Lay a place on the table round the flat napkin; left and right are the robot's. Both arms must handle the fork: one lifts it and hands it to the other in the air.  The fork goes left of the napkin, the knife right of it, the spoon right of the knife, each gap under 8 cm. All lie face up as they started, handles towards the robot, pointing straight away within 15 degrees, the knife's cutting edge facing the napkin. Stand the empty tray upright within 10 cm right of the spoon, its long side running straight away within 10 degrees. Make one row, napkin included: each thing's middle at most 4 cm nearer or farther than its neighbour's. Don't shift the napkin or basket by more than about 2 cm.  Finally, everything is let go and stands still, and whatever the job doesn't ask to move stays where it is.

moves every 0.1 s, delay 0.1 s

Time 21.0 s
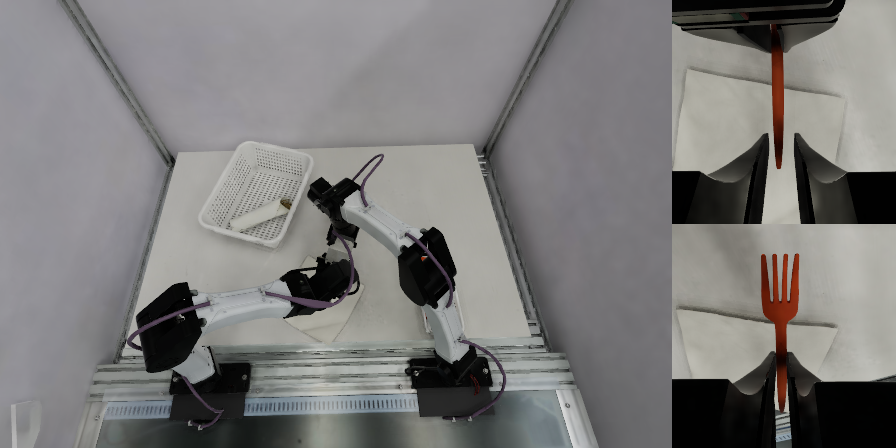C560 R504723357510599514594495467007 L499723339524567570594501466011

hold
hold
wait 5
R499500499500500500515
R500500500500500500515
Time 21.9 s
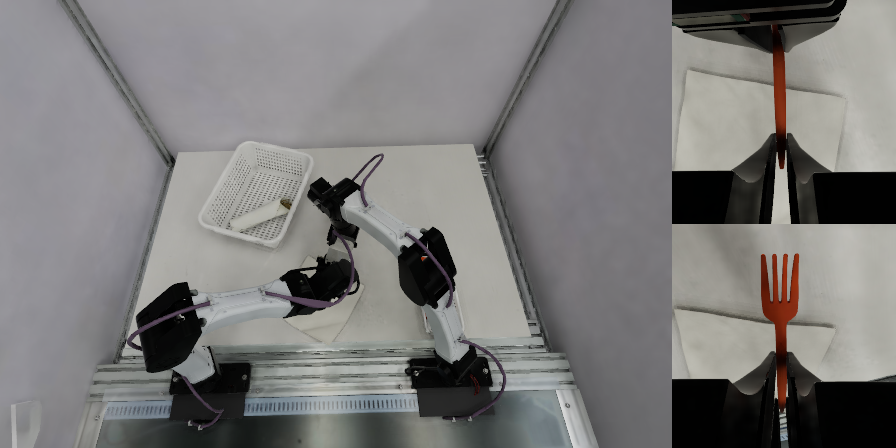C560 R504723357511598514594494468007 L499723339525567570594501466005

R500499500500500500514
R501498500 L498501499
R505486507 L492504489
R509474513 L486506478
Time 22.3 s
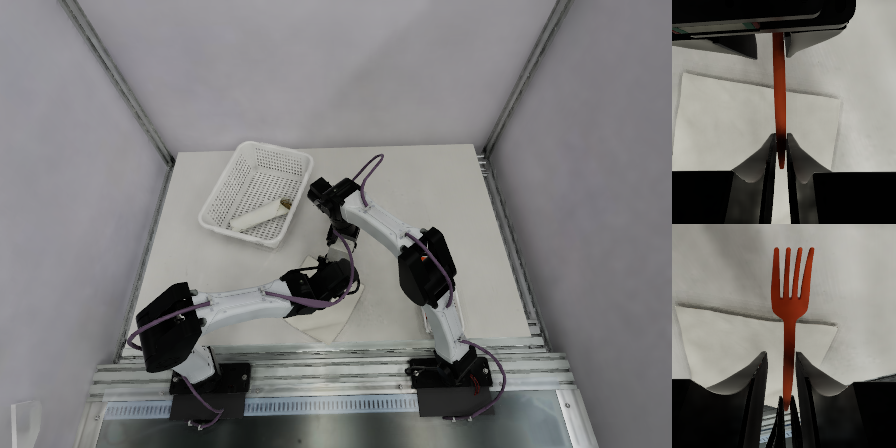C560 R504723356510599513595495468021 L500722339526567570594500465005

R526476508502497502500 L468511468499495502496
R544487496502494502500 L453512462500492501496
R562501483501492502500 L438510469500487501496
R560498484506491506500 L428511477500483502496
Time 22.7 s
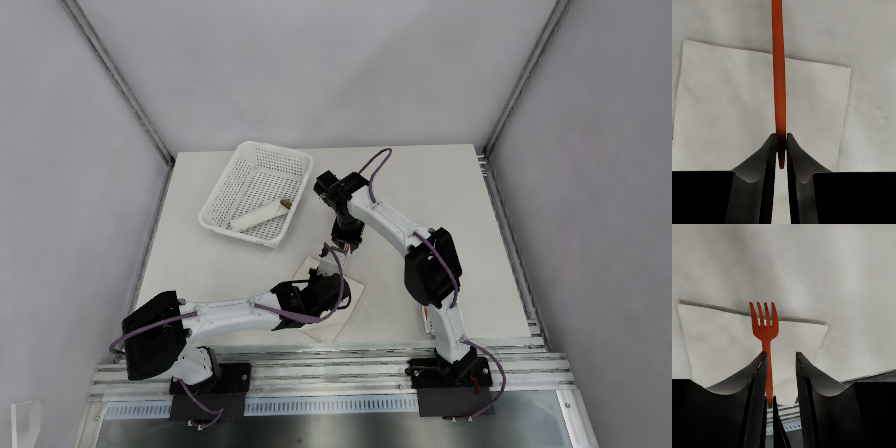C560 R510720356508599512595495469021 L492725330526568569594499466006

R551497490510489510500 L423512483500481503496
R547500492512488511500 L421515484500481504496
R546505493511487511500 L418517484499481506496
R547508492510487510500 L418517484499481506496
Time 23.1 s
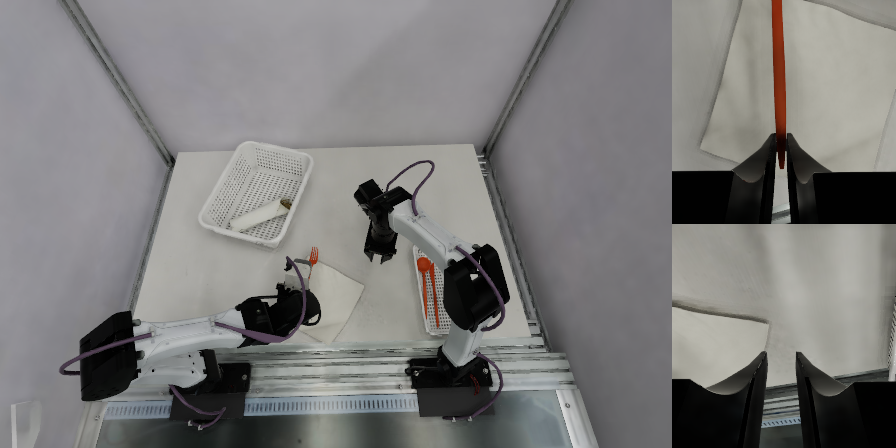C560 R528720349501599514597503474021 L474727323519568571597496478006

R547508492510486509500 L422518485499482507496
R547508491511486509500 L425521487499483508496
R547509490510487507500 L437526488499486509496
R548511490509488505500 L448531490499489510496
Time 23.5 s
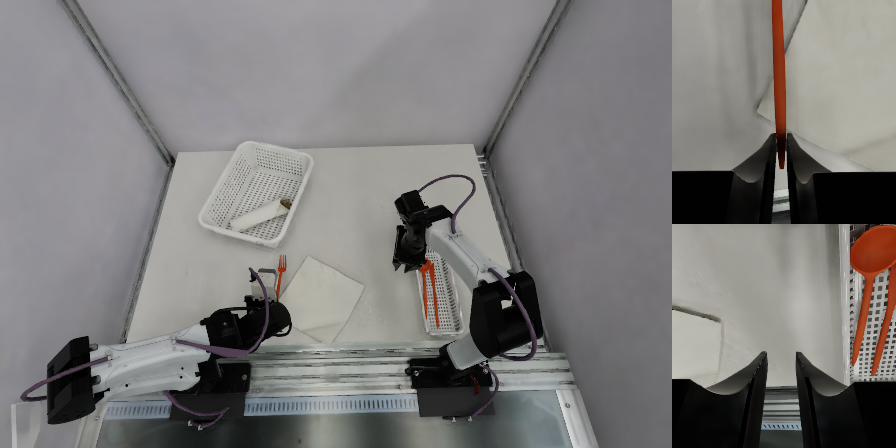C560 R545724344491598518597513481021 L456729319511568572599493491006

R543512493507490503500 L461532492499492510496
R539513494506491502500 L469530494500494509496
R530511496505492501500 L477523497501495507496
R524509496505493501500 L483517499502495504496
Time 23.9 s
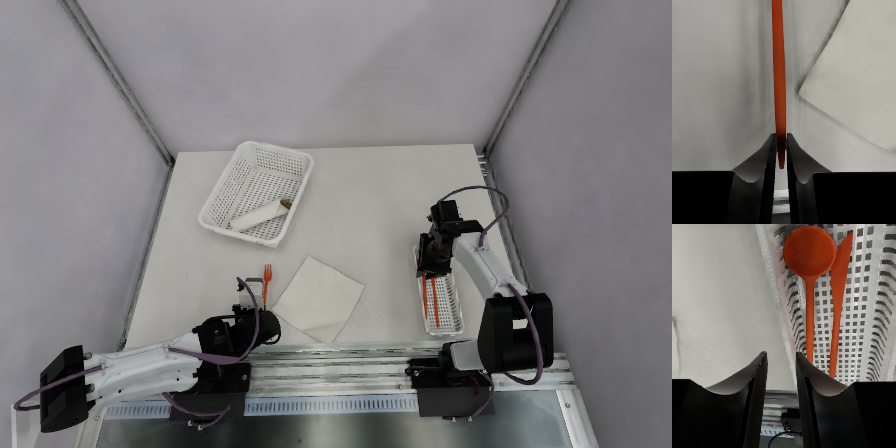C560 R559727341486597520597517484021 L447737315505570571600497496006

R515505498505494500500 L488511501503496503496
R510503499505495500500 L489508502503496503496
R506502501504495500500 L489506502503496504496
R505501501504497500500 L488505502503496504496
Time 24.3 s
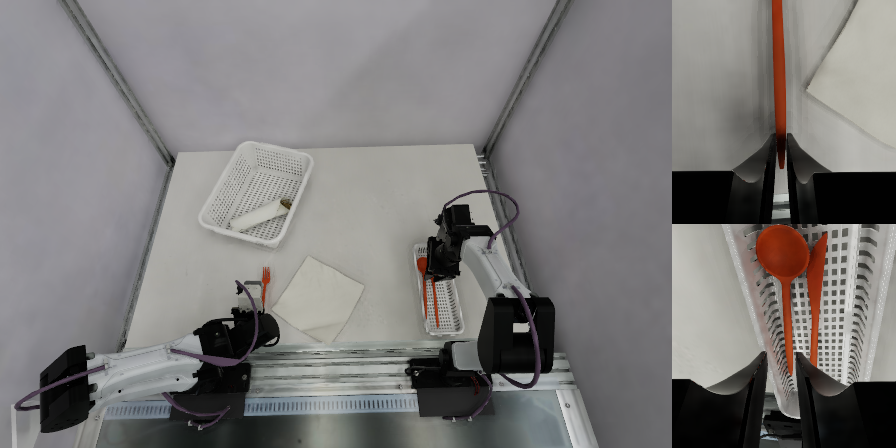C560 R563729340485597521598518488021 L446740315505570571600497497006

R504502501503498500500 L487505501502497505496
R503502501503498500500 L486506501502497506496
R503502500503498500500 L488505501502497505496
R503502500503498500500 L491503500501498504496
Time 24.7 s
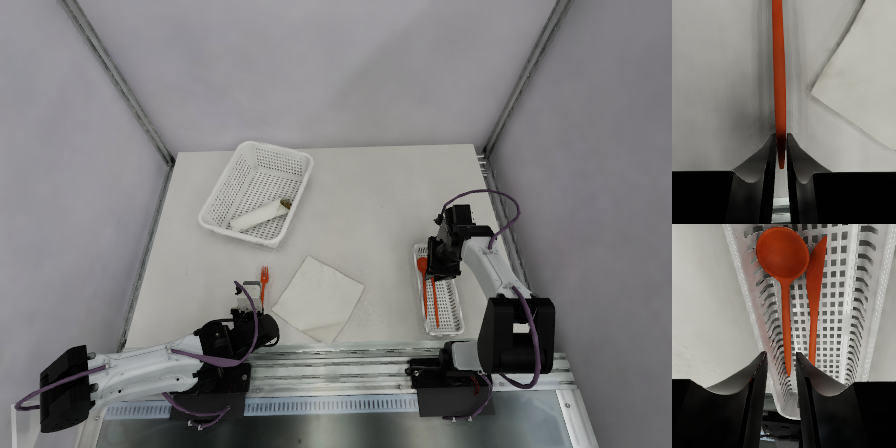C560 R563729340484596521598518490021 L445740315503569572600497498006

R503501500 L494502500500499503496
R502499501 L496501499
R501499502 L497501499
L498501499
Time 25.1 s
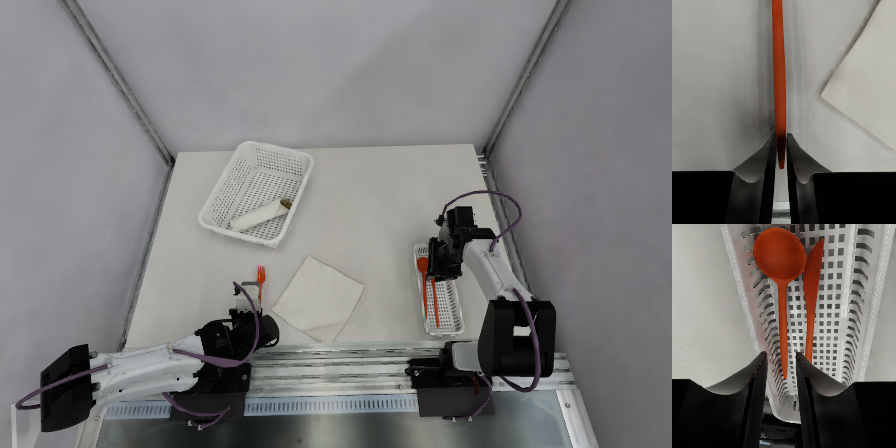C560 R564729340484596523598519491021 L444741316500568573600499500006

hold
hold
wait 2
R498511499 L501500499500500500516
R497519500 L501500499500500500516
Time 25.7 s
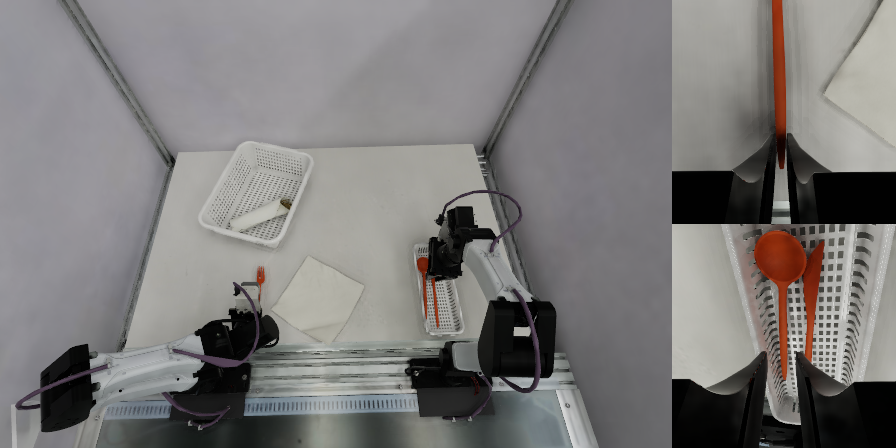C560 R564730340484596524598519492021 L443741316500569573600500500006

R496525500 L501500499500500500514
R496518503
R496516505
R496514506
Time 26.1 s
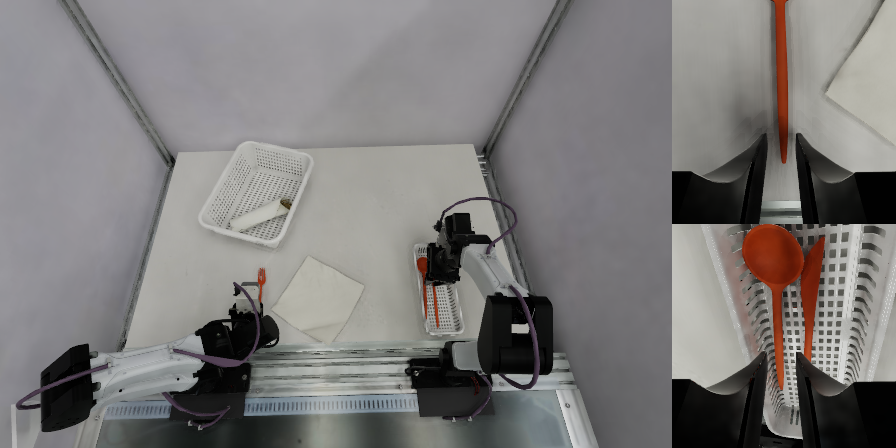C560 R564735339484596523598519492021 L443741315499569573600501500020

R496515504 L501498500
R495515503 L501498501
R495513503 L501498501
R494512503 L501497501
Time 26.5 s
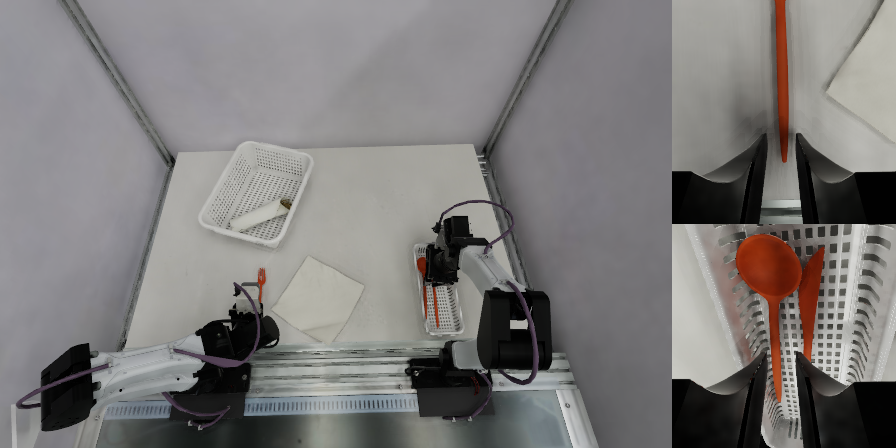C560 R564739340484596524598519492021 L443741315499569572600501500020

R494512502 L501497501
R494511502 L501497501
R495509501 L502497501
R496506501 L502497501
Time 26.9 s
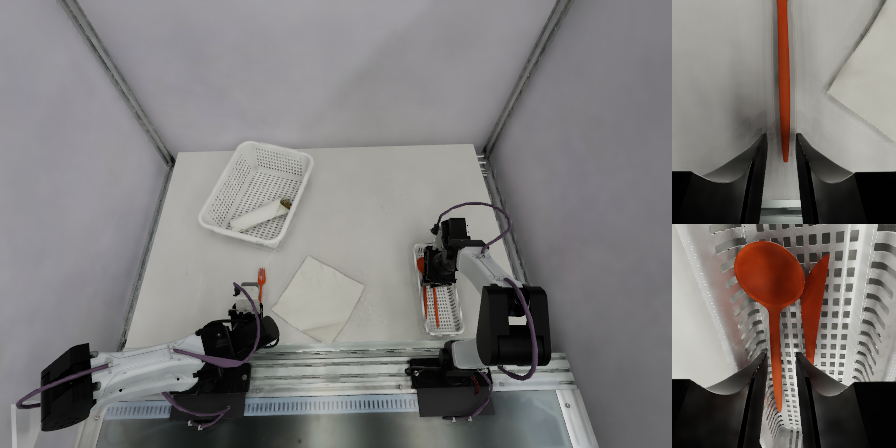C560 R563741340484596525598519492021 L443741315499569572600501500020

R496504501 L502498501
R496504500 L502498501
R496504500 L502498501
R496504499 L502498501
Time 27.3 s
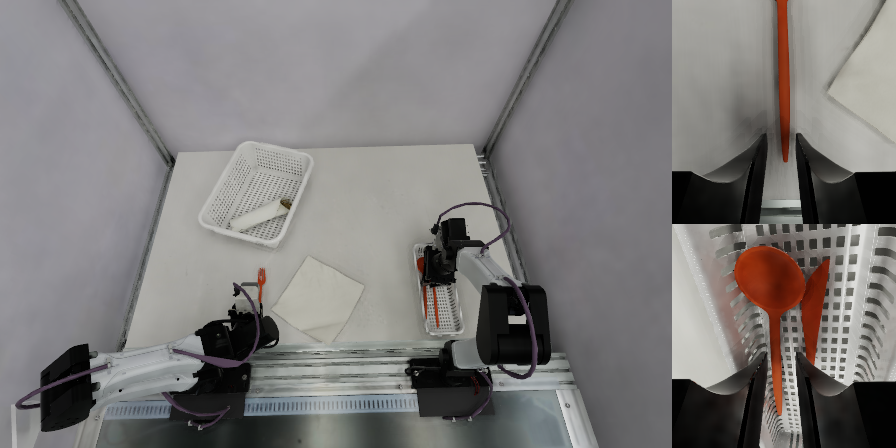C560 R563742341483595525598519492021 L443741315499569572600501500020

R497503499 L502498501
L502498501
L502498501
L502498501
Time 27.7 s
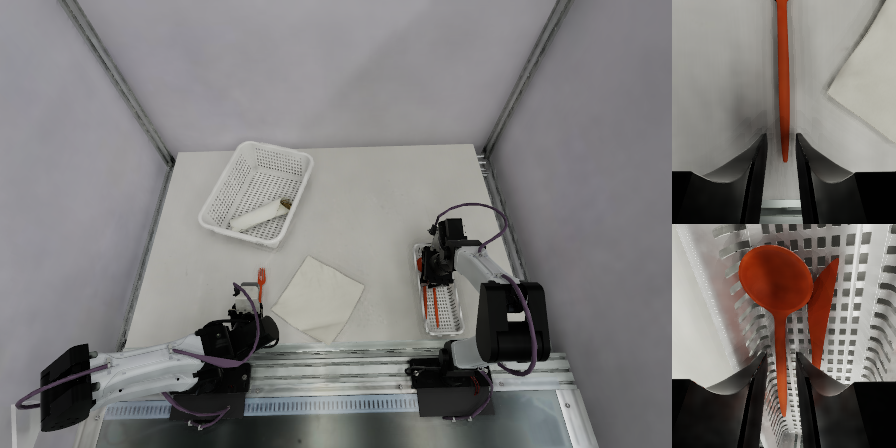C560 R562743340483596524598519491021 L443741315499569573600501500020

L502499501
hold
hold
hold
R500500500500500500478
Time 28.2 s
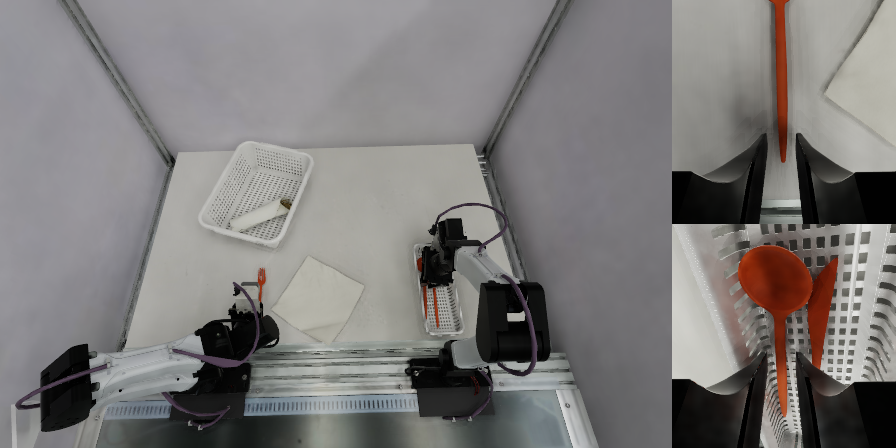C560 R562743340483596524598519491021 L443741315499569573600501501020

R500500500500500500478
R500500500500500500487
R500500500500500500493
R500500500500500500493
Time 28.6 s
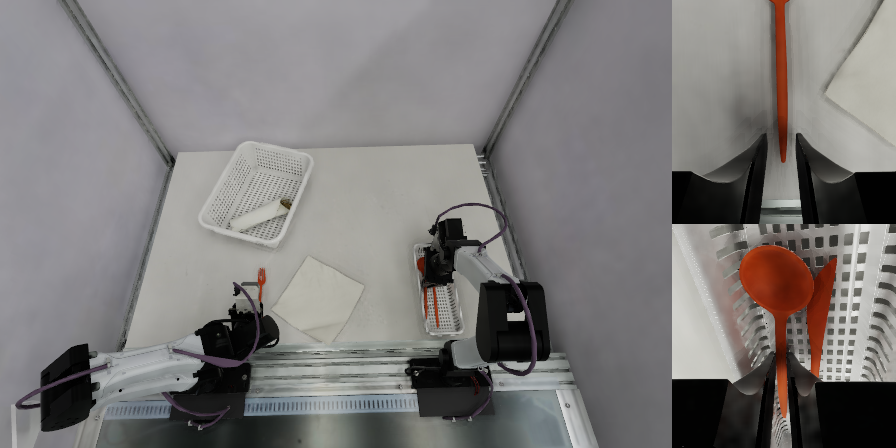C560 R562743340484596524598519491007 L443741315499569573600501501020

R500500500500500500493
R502490500 L500488500
R504480500 L500477500
R506462499 L499459501500500500540
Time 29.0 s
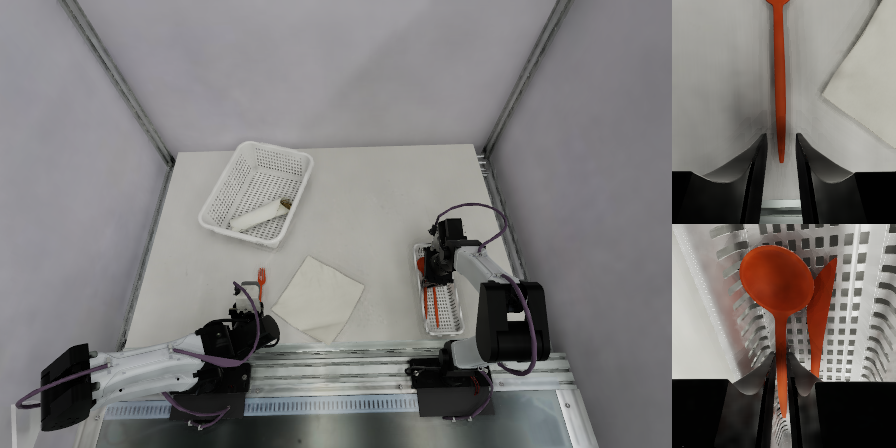C560 R562743340484596523598519491007 L444739316500568573600500501020

R507446500 L495450500499500502540
R489447497501497500493 L490452500498500504528
R472458490500495500493 L485460499497501507500
R454482482497494500493 L482475498496501510500
